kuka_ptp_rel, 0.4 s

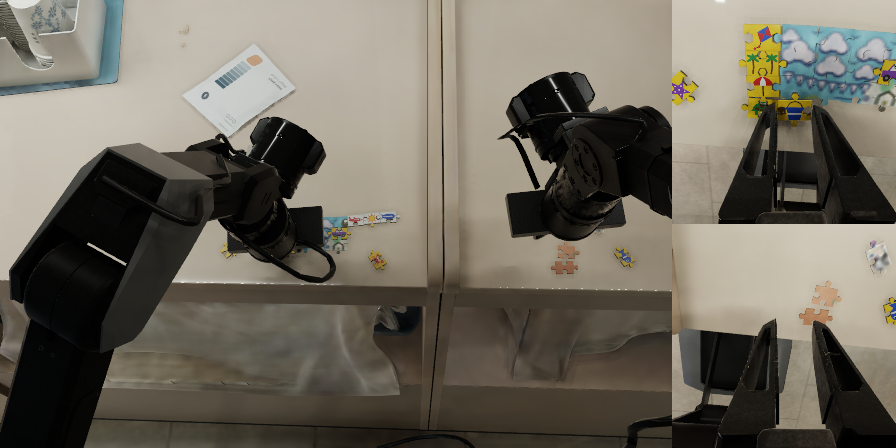R joints 26 138 -97 42 -3 16, 404 -148 72, 20 3 -98, 14 -99 0, 18. L joints -26 142 -85 24 3 -32, 397 150 24, 20 1 -98, 11 -99 1, 19. Camera 18 -7 862, 44 11 -89, 7 -99 -8

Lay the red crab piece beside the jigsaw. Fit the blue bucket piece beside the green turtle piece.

R: GRIP(17.9)
L: PTP_REL {A1 -0.59, A2 0.19, A3 1.70, A4 -1.79, A5 0.08, A6 -0.56}
L: GRIP(14.4)
